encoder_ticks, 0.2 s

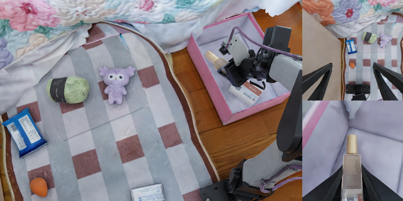R joints -32 100 50 -20 -30 -48, 338 -344 51, 52 26 -81, 37 -93 -6, 31. L joints 14 74 90 -79 6 11, 271 280 318, 47 1 -88, 2 -100 0, 90. Camera 56 -3 801, 32 -11 -94, -33 -94 0
1678,3181,2620,1819,1706,1507,31,2203,2888,3078,1148,2115,2176,90

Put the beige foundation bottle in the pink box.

1677,3254,2582,2002,1667,1524,15,2203,2888,3078,1148,2115,2176,90
